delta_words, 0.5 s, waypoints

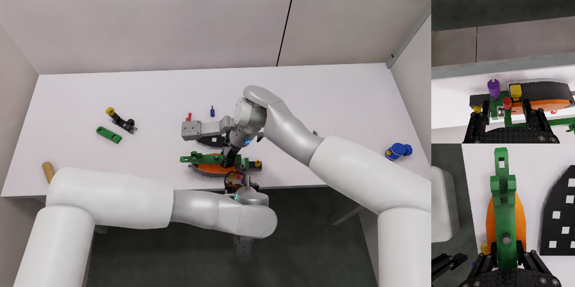R 15 783 363, -25 97 2, 0 -2 100, 26. L 61 800 289, -3 84 54, -100 -4 0, 48. Camera 867, -1 88 47, 100 1 0

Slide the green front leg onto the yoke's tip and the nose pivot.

R right 0 tipaway 0 close 26 L left 177 up 62 away 30 tipnear 5 ccw 22 tipright 5 open 2
